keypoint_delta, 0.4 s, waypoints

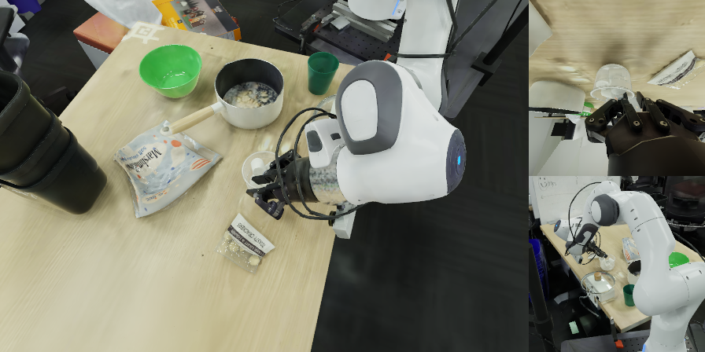R -21 516 248, -67 70 24, -34 1 -94, 27. Camera 577, -1 88 47, 100 1 0

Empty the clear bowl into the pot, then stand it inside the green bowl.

R500502499493503471512502523
